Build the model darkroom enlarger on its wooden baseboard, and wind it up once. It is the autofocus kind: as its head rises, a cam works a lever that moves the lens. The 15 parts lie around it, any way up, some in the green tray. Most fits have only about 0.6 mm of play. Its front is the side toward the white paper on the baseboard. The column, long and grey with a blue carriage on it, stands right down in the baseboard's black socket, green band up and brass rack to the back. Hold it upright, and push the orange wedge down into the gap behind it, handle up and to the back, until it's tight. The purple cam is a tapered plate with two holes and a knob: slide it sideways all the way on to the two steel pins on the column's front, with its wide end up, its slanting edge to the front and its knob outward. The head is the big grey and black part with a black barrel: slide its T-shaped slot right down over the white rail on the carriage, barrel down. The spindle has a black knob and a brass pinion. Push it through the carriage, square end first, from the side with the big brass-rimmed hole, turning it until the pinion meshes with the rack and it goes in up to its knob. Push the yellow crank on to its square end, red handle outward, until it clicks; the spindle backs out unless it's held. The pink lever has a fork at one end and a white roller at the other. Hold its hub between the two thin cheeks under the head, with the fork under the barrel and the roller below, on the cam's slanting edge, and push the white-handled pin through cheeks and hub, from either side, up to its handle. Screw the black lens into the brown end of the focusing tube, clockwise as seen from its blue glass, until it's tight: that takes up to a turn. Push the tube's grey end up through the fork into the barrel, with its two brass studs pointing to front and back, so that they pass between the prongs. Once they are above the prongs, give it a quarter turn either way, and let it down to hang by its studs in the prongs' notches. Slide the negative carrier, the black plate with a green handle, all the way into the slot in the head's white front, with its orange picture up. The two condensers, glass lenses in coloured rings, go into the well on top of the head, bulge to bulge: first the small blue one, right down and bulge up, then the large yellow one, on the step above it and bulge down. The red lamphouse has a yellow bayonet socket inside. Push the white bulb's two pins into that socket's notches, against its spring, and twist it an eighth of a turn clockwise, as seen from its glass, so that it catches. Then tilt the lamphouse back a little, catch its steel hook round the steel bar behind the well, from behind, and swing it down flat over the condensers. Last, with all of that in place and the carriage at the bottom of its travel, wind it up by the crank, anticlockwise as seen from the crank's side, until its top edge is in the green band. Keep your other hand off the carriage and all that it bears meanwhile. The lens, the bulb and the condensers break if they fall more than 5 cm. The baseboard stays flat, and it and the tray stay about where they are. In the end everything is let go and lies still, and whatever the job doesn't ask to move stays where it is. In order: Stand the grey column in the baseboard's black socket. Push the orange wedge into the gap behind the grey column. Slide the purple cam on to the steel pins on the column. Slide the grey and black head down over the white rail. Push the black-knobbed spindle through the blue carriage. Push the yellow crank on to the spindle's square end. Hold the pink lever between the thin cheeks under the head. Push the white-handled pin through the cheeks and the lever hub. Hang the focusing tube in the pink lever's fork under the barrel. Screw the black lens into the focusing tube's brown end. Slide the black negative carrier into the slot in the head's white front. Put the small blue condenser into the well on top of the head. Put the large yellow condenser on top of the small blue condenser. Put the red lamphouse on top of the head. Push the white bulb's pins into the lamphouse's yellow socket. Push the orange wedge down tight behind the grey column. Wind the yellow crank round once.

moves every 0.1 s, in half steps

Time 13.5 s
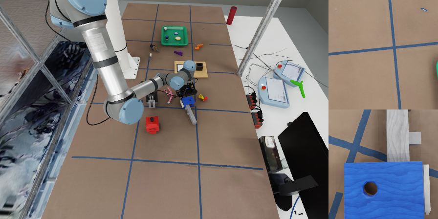C555 R536746446500600500404500472031 L551682735497600499482499402087

R500498500500500500469
R500500500500500500469
R500500500500500500469
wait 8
R500492500
R500484500
